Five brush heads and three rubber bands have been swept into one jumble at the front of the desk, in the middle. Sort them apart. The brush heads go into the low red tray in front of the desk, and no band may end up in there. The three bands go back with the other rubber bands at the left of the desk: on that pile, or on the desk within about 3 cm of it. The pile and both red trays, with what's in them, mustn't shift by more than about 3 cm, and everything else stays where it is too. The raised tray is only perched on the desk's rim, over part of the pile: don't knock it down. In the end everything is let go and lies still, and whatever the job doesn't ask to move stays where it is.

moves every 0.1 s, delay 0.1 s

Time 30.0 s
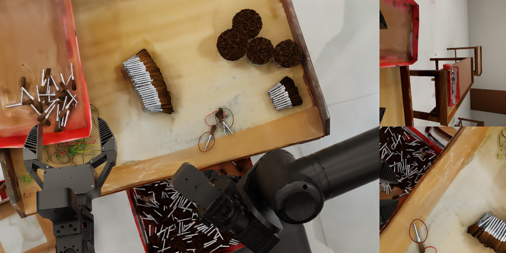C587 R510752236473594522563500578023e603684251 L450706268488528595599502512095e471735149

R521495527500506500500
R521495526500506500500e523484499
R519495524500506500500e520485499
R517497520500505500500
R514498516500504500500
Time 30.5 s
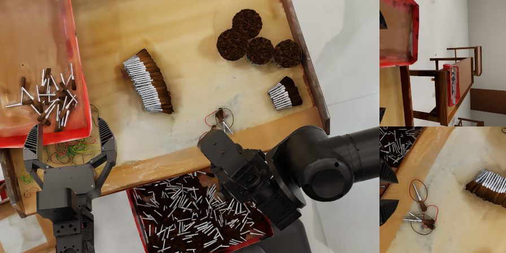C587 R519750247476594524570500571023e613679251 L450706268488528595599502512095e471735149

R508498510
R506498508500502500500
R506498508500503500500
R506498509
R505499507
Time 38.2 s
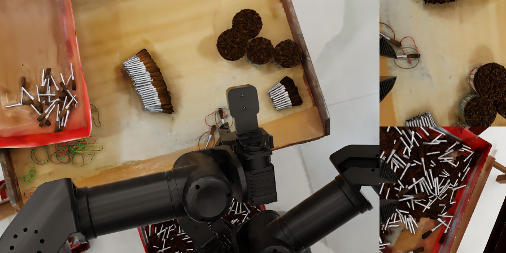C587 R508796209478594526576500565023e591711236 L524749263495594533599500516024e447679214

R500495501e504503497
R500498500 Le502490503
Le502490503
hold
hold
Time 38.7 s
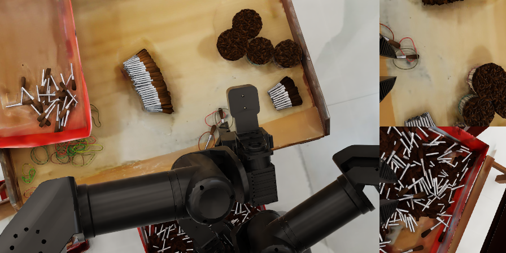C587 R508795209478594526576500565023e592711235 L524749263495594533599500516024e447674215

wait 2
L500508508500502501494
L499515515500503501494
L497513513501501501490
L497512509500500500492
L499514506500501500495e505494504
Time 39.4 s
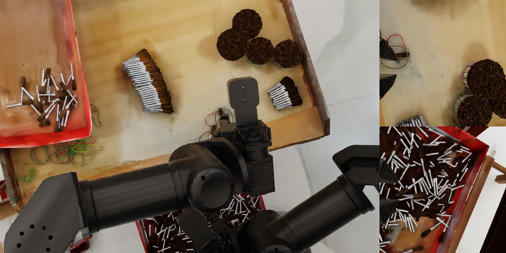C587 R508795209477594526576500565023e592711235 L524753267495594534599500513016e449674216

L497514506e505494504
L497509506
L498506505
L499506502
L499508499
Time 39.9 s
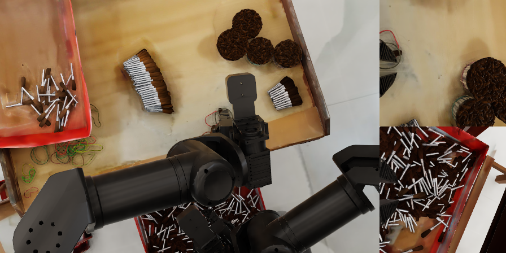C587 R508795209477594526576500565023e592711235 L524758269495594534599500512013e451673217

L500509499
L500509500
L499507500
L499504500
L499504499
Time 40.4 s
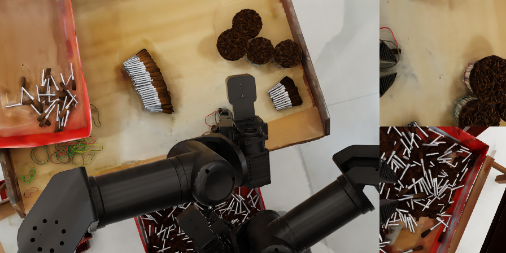C587 R508795209477594526576500565023e592711235 L524760270496594535599500512013e451675217

L498504498
L498504498
L498504498
L498504498
L498504498
L498504498
L498504498
L498504498
L498504498
L498504498
L498504498
L498503498499500500495
L498503498499500500495
L498503498499500501493
L497503498499500501495
L497500498499500501495
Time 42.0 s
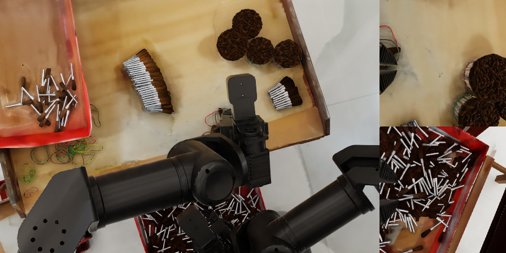C587 R508795209477594526576500565023e592711235 L525760270496594535599500512002e451674217

L496498499
L496488499
L496478498
L492470496
L486469492501500500504
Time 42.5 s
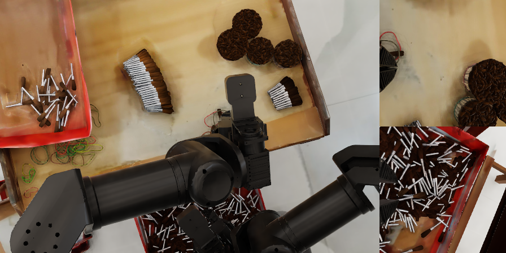C587 R508795209477594526576500565023e592711235 L522754268495594533599501512001e449672217

L490480495
L498491500e496491499
L500498501
L500498501
hold
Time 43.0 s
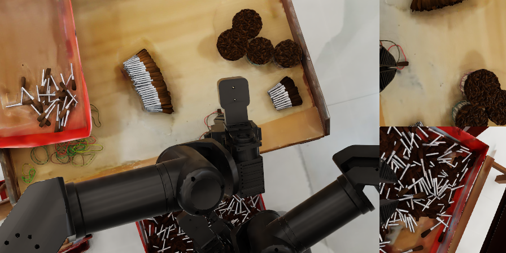C587 R508795209477594526576500565023e592711235 L519749266495594533599501512001e444668214

hold
L500498501
L500498501
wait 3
L487500496
L473500492501501500500
R500486501500502500500 L466501490
R500473502500505500500 L467501489501502500500
R497466504500506500500 L467500490
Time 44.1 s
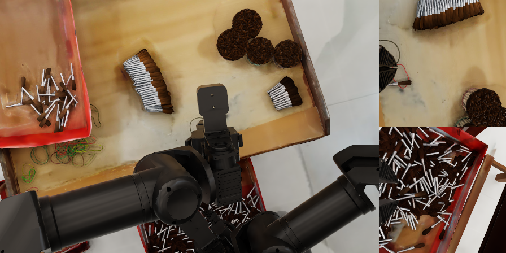C587 R509792209479594527577499564023e592711236 L509749263496594535599501511001e436666209

R497466504500506500500 L466500489500502500500
R497465504500506501500 L467500490501502500500
R498465503500506501500 L466500490
R498466505500506501500 L467501489501502500500
R498466505500506501500 L467500490
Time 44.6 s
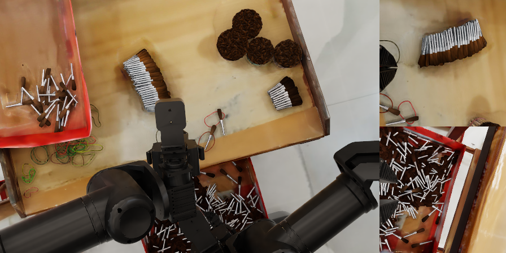C587 R508773211482594529584500554023e590705240 L491749258497593537600500507001e422664194

R499467509501505500500e474451530 L466500489
R502468512502504500500 L466500490501501500500
R503471518501505500500 L467500490501502500500
R505474520501505500500 L467501490e485504467
R506478527501506500500e507468513 L466500490501501500500e487505466
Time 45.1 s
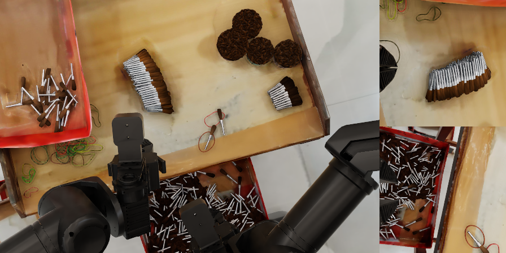C587 R509759216485594530589499546023e584689249 L475748253498592539600500505001e414662180

R507482530500506500500e511469512 L467501490501501500500
R507486534501507501500 L467500490501501500500
R508490533501507501500 L467500490501501500500
R509494532500506500500 L466501490501501500500
R509495534500506500500e513472506 L466502491
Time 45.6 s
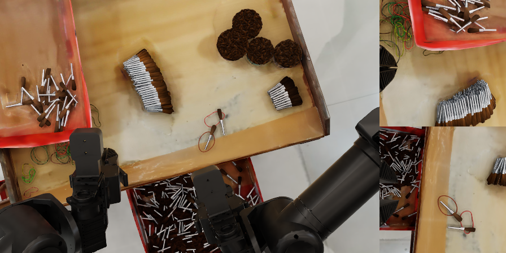C587 R513752232489594532594499535023e592676254 L457748247500591541600500502001e409663162

R509495535501506500500e510469506 L465506493501501501500
R510494536502506500500 L466510494
R511496534501507500500 L468515494
R510495534500507500500 L469518496
R509495532500506500500e509480501 L481517497499500500514
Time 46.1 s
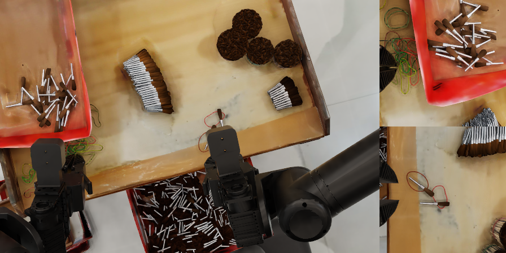C587 R518750248492594533597499525023e599667255 L441753245500590543600500500001e408663152

R507495528501505500500e505479501 L493512497499499500513
R507496523501504499500 L500508498499500500511
R504499513 L500504499
R501500505
L500495498
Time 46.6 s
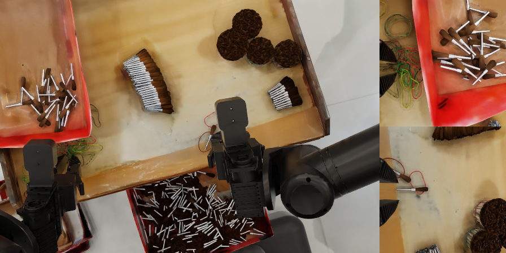C587 R520749257494594533598499520023e601662255 L439756245499591542600501500014e408664151

Re495487501 L500491498
Re494485501 L499489500
R501498502 L499491499
L499492499
L500493499
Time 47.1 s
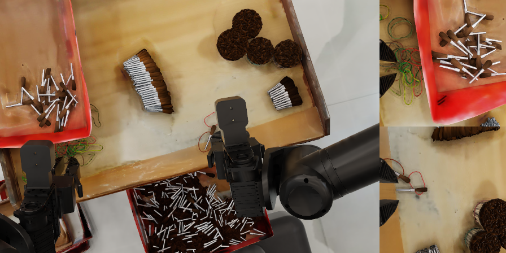C587 R520749257494594533598499520023e600658256 L439752244500591542600500500014e408663150

L500493500
Re496491500 L500493499
Re496490500 L499495499
L499498500
hold
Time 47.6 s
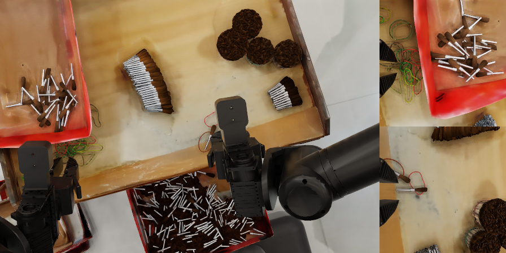C587 R520749257494594533598499519023e599657256 L439749244500591542600500500014e408663149

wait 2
R498509506501500501494
R495518512501499501494
R497524513500499500488
R497525511500499500491
R499520506500500500494
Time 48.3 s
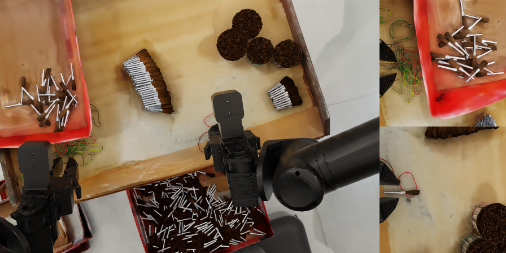C587 R518756262492594534598501521013e597659256 L439749244500591542600500500014e408663149

R501514502
R501509500
R501507500
R500505500500500500495
R500503500500500500495
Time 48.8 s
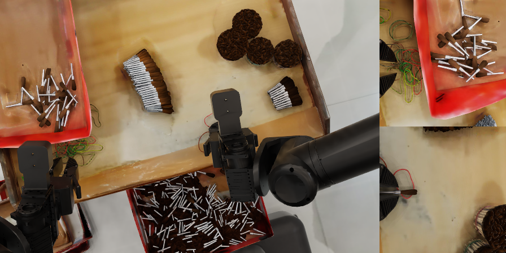C587 R518761262492594534598501521009e596662256 L439749244500591542600500500014e408663149

R501502500500500499495
R502502500500500499495
R502500500e504505500
R502497500e505504500
R501487499
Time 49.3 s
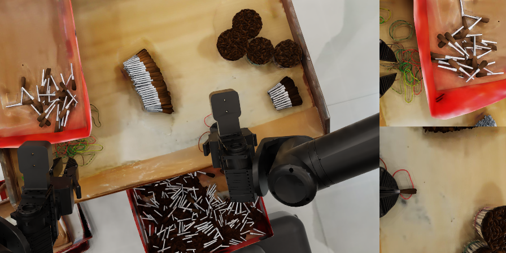C587 R518761262493594534598500521004e596662256 L439749244500591542600500500014e408663149

R500478497499500500504
R501472491
R503470484
R501482488
R499493497
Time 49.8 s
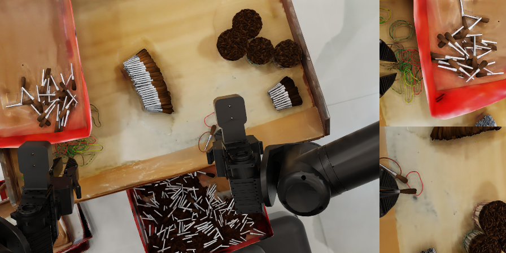C587 R519750258493594533598500521004e599658256 L439749244500591542600500500014e408663149

hold
hold
R493501488501494500500
R486503475501487500500
R484506467500483500500
R484506469500484500500
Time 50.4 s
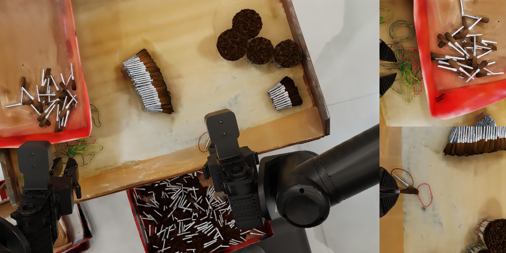C587 R515750249488594533594500535004e595658256 L439749244500591542600500500014e408663149

R484505469500484500500
R484505469500483500500
R484505469500483500500
R484505470500484500500e485510499
R484507470500484500500e486515499
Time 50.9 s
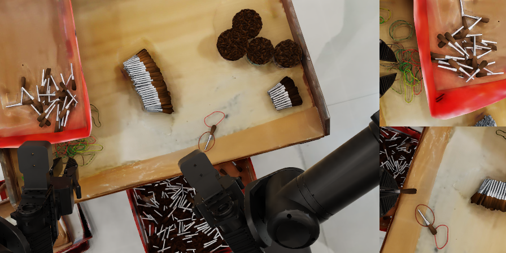C587 R507752235479594528581500559004e588659256 L439749244500591542600500500014e408663149

R484509470499484500500
R484513471500484500500
R486518474500484500500e484519497
R491526477500484499500e490526496
R491529481499485500500
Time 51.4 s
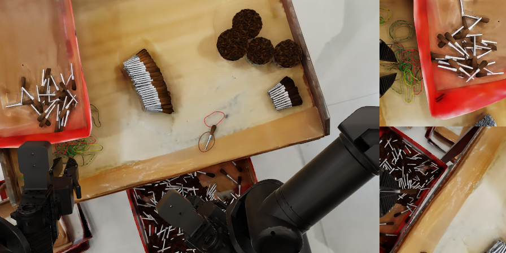C587 R500760220472594521558500582004e580666254 L439749244500591542600500500014e408663149

R495532486499485500500
R499535492500484499500e499524496
R501536496501484499500e503528495
R501536496500486500500
R502536497500485499500
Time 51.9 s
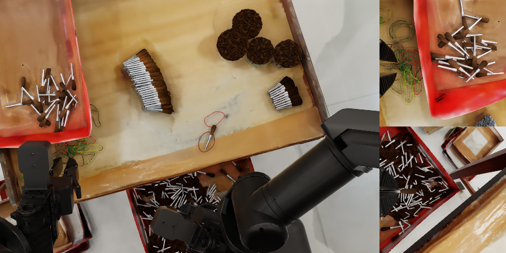C587 R498777215466593511532500595004e577677252 L439749244500591542600500500014e408663149

R503537497500484499500e500523494
R502536499500486499500e504529492
R502536497499489499500
R500534497500494500500
R503532497e504530488
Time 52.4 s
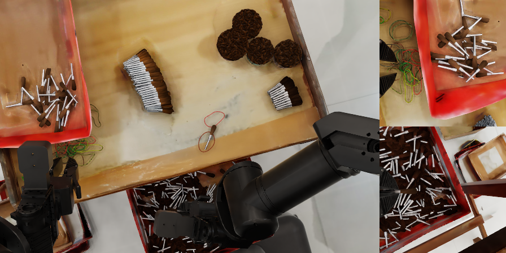C587 R498794214465594504510500600004e577686249 L439749244500591542600500500014e408663149

R503523497e509528489
R501515497499501500520
R498511500500500500520
R500506500500500500516
R500501499500500500506e509512495
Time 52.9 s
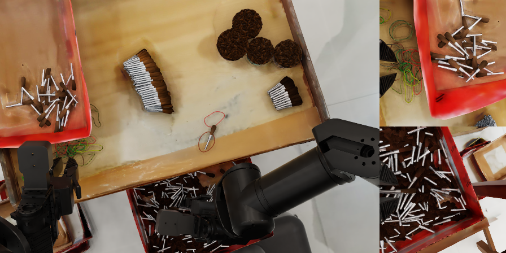C587 R499802213466594504509500600021e579694246 L439749244500591542600500500014e408663149

R501486498e514508498
R500472495
R497478497
R498492500
hold
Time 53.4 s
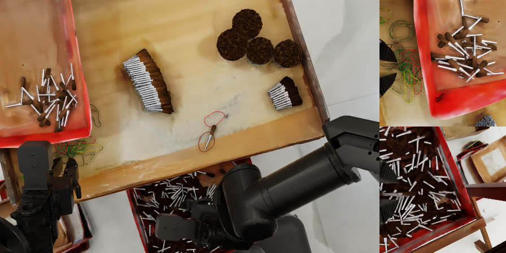C587 R499795212465594503509500600023e581693247 L439749244500591542600500500014e408663149

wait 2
R500485502500493499500
R499471502501486498500
R495462506502484499500
R496462504502484499500e498479508
R497462505502484499500e499482506
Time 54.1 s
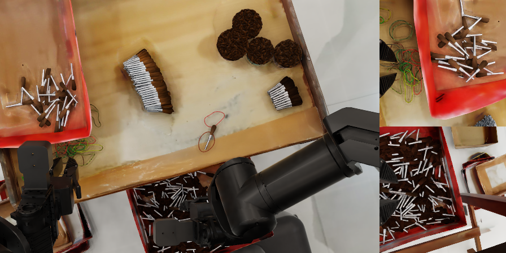C587 R500782213469595498487498599023e579683250 L439749244500591542600500500014e408663149

R495462504501485499500
R496462506502485499500
R497463508502484499500
R500465512502484499500e501475505
R501466517503484499500e505476504
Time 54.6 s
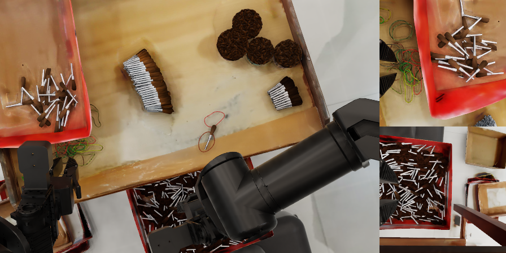C587 R500764216474596491460498591023e578669253 L439749244500591542600500500014e408663149

R503471521502485499500
R505474527502484499500
R509482531502485498500
R511488533502485498500
R512493535502485498500e517481501
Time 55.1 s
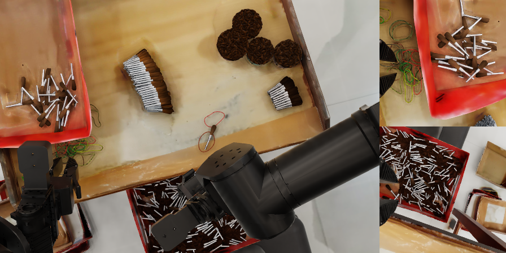C587 R503753229480597486435498576023e583655255 L439749244500591542600500500014e408663149

R514496536502485498500e517486500
R514497535502485498500
R514497536502485497500
R512497534502487497500
R510498530502489498500
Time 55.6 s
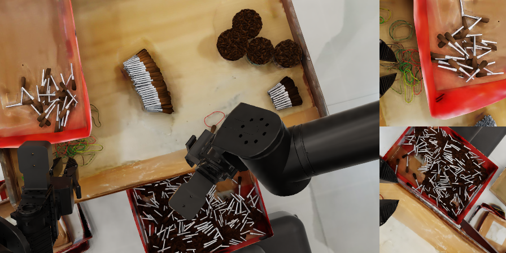C587 R508750246488598484416499554023e589648255 L439749244500591542600500500014e408663149

R508498524501491499500e508504501
R505499514501496499500e507506501
R503500510500497500500
R502499510500494499500
R504500512501495499500
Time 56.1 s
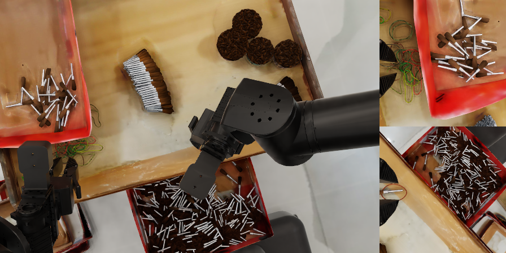C587 R511749254491598483410499544023e591648255 L439749244500591542600500500014e408663149

R504500509501497499500
R503500507500497499500
R503499509500497500500
R503500508501497500500
R504500508501497499500
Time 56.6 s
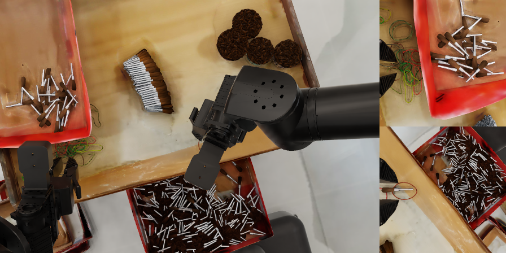C587 R512749257492598484408499539023e592649255 L439749244500591542600500500014e408663149

R503500505
R501500504e502506501
Re502506501
hold
hold
